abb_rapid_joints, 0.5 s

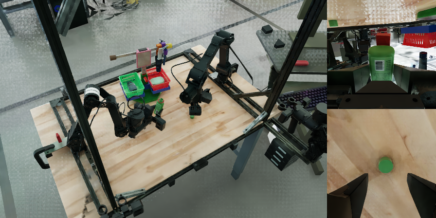R joints 23 110 78 -59 0 -124, -129 -135 61, 0 0 -100, -83 56 0, 45. L joints -23 118 32 78 -43 0, -54 33 99, 35 -94 -7, 94 34 9, 38. Camera -791 462 1036, 57 -36 -74, -53 -85 0
T_ROB_R: MoveAbsJ [22.5,109.6,78.3,-59.0,0.0,-124.0], vmax, fine, tool0;
T_ROB_R: g_MoveTo 44.9;
T_ROB_L: MoveAbsJ [-22.9,117.9,32.1,78.4,-43.3,0.4], vmax, fine, tool0;
T_ROB_L: g_MoveTo 37.8;

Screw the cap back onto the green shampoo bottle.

T_ROB_R: MoveAbsJ [22.8,111.1,74.7,-53.8,0.0,-123.8], vmax, fine, tool0;
T_ROB_R: g_MoveTo 45.3;
T_ROB_L: g_MoveTo 0.0;
